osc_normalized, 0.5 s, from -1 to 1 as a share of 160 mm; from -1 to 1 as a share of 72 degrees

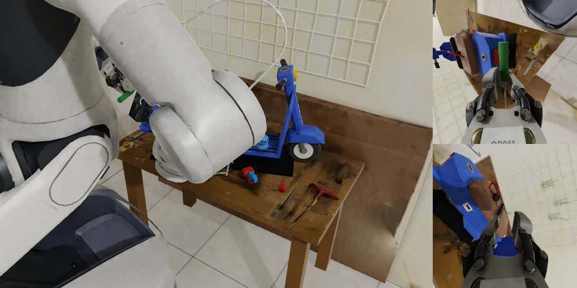R 293 -58 239, 62 79 -2, 32 -22 92, 28. L 276 208 163, 12 -72 -68, -46 57 -68, 16. Camera -219 -780 684, 54 64 -55, 76 -65 0

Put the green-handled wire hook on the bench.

[-0.017, 0.177, -0.239, -0.088, -0.145, 0.032, 0.52, -0.037, -0.043, -0.424, 0.008, 0.011, -0.045, 0.99]
